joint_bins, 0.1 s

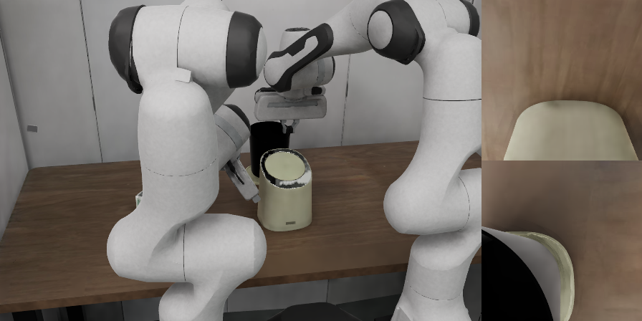R joints -4 15 13 -115 -2 130 60, 590 -157 137, 0 4 -100, -9 -99 -4, 2. L joints -16 -9 -9 -154 -58 144 -23, 367 29 104, -1 -53 -85, 100 0 -2, 78. Camera -704 366 782, 84 -25 -47, -28 -96 0

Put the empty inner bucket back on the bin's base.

128 128 127 128 128 128 128 0 128 128 127 128 127 128 129 254
